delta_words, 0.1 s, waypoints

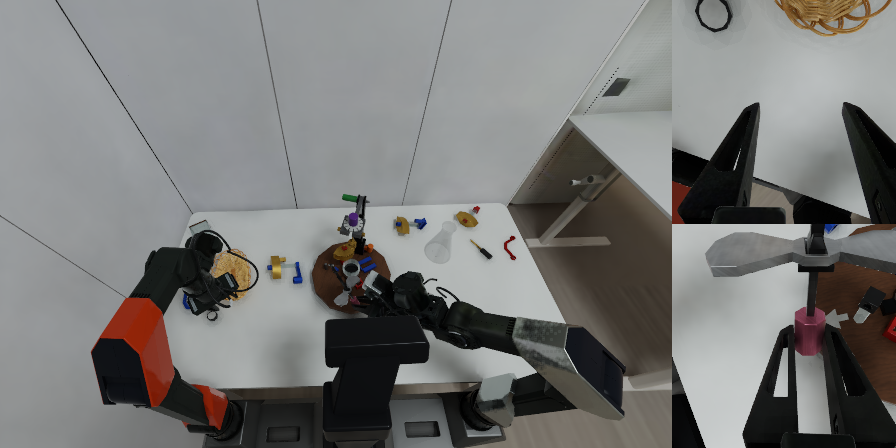R 37 679 283, -75 54 38, 49 8 87, 16. L -304 710 302, 4 99 12, 81 -10 58, 48. Camera 831, -2 79 62, 100 2 0

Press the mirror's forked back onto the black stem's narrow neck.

R right 1 near 1 tipright 1 close 16 L left 50 down 25 tipnear 3 ccw 6 tipleft 1 open 1
